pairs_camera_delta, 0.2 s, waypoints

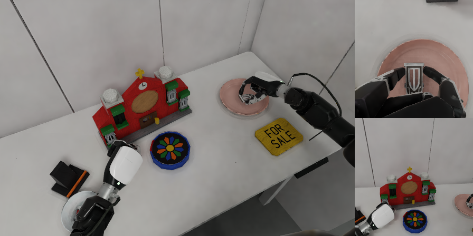R 261 -78 982, -53 58 62, -36 -82 45, 31, tips -8 123 177, -7 176 178, -9 118 108, -35 125 113, -59 129 105. L -173 115 822, -34 -24 91, 74 -67 10, 46, tips 9 115 182, 9 184 180, 12 122 112, 39 125 116, 64 129 106. Camera 789, 0 -60 -80

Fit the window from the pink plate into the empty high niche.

R: position x=-20 y=+20 z=-40 rotation rx=-2.4 ry=-11.3 rz=+4.8 grip=-11 thumb thumb_x=+0 thumb_y=+0 thumb_z=+0 index index_x=+0 index_y=+0 index_z=+0 | L: position x=+16 y=+3 z=-10 rotation rx=-0.5 ry=+9.7 rz=-7.9 grip=+7 thumb thumb_x=+0 thumb_y=+1 thumb_z=+0 index index_x=+0 index_y=+0 index_z=+0
